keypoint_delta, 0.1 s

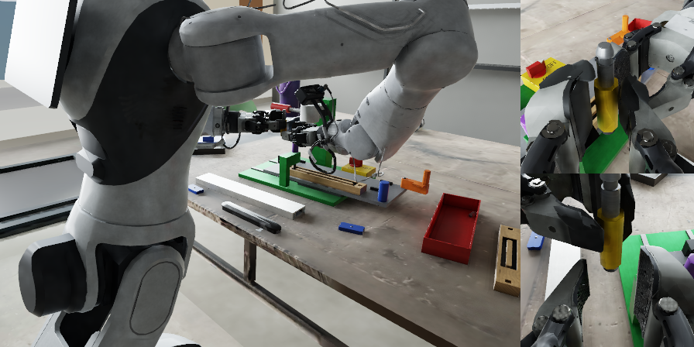R 74 262 970, -68 14 72, 73 -1 68, 32. L 57 235 983, 100 0 -4, -4 0 -100, 15. Camera 445, 0 36 93, 100 0 0

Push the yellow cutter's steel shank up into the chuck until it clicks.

R494500504500500500499500500 L500500500500500515499500485
